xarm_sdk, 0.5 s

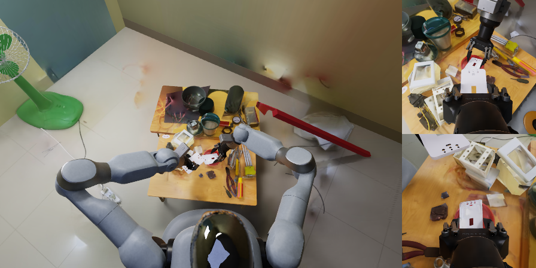R 535 -31 34, -9 49 -87, 98 18 0, 60. L 461 74 169, 32 -38 -87, -76 -65 1, 66. Camera -20 40 1352, 48 0 -88, -2 -100 -1
right.set_servo_cartesian([535.0, -30.8, 33.8, -179.8, -30.0, 100.1])
right.set_gripper_position(504)
left.set_servo_cartesian([461.4, 74.3, 168.6, 179.6, -30.0, -49.6])
left.set_gripper_position(554)

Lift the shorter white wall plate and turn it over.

right.set_servo_cartesian([530.4, -38.5, 66.0, -177.4, -34.3, 96.0])
right.set_gripper_position(167)
left.set_servo_cartesian([461.8, 73.8, 168.7, 179.5, -30.1, -49.4])
left.set_gripper_position(210)
